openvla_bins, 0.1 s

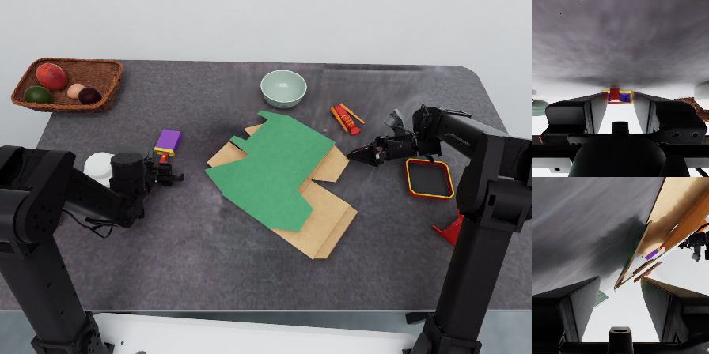R 227 -57 815, -87 12 48, -44 25 -86, 46. L -284 -34 840, 3 -43 90, -100 -7 0, 34. Camera 717, 3 -53 -85

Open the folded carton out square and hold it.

121 129 130 128 128 128 131 128 129 128 127 128 128 101
